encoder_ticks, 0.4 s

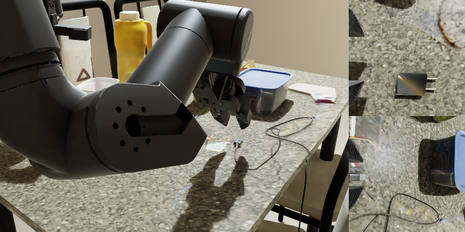R joints -4 -24 1 -118 -33 70 -7, 515 -252 70, 68 14 -72, 21 -98 0, 34. L joints -64 44 -82 -114 139 74 75, 275 126 82, 2 -2 -100, -80 -60 0, 62. Camera -141 -617 389, 71 59 -38, 64 -77 0
2003,1773,2063,704,1672,2845,1971,34,1323,2547,1112,748,3627,2887,2902,62

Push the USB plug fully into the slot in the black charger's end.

1979,1774,2101,779,1695,2799,1985,28,1279,2426,1020,821,3608,2807,2876,62
